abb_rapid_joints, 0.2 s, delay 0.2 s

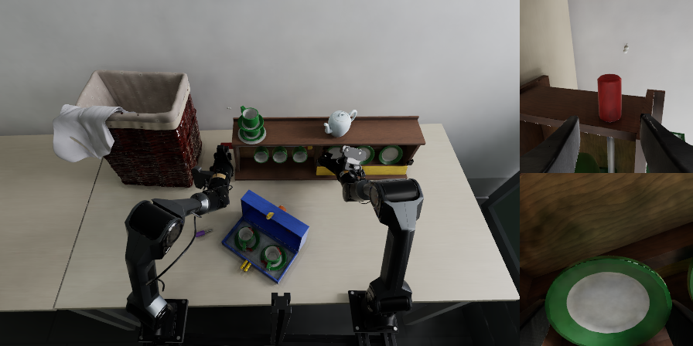R joints 5 122 -52 5 -41 19, 507 -270 85, 92 2 -39, -14 -92 -37, 83. L joints -32 112 -55 -43 -39 -65, 471 121 167, 95 -6 -31, 31 -1 95, 43. Camera -158 4 998, 55 0 -83, -3 -100 -3
T_ROB_R: MoveAbsJ [4.9,122.1,-52.3,5.1,-41.5,19.3], vmax, fine, tool0;
T_ROB_R: g_MoveTo 83.0;
T_ROB_L: MoveAbsJ [-32.3,111.7,-54.8,-42.7,-39.1,-65.3], vmax, fine, tool0;
T_ROB_L: g_MoveTo 43.3;

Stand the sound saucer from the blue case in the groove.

T_ROB_R: MoveAbsJ [4.8,122.2,-52.3,4.9,-41.7,19.4], vmax, fine, tool0;
T_ROB_R: g_MoveTo 96.3;
T_ROB_L: g_MoveTo 44.0;
